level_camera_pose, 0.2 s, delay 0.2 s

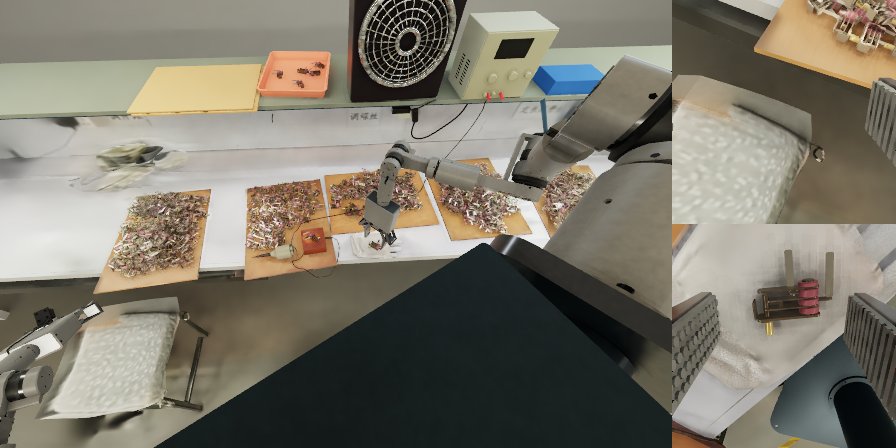R 132 784 493, 0 100 0, 75 0 -66, 59. L -682 725 232, -38 68 63, 86 1 51, 81. Base. Head -31 54. Camera 833, 0 82 58, 100 0 0
R533696373500600500575500434059 L329681308462568563586501551081 B500500500 E500500

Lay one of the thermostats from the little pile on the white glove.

R533690373500600500575500434081
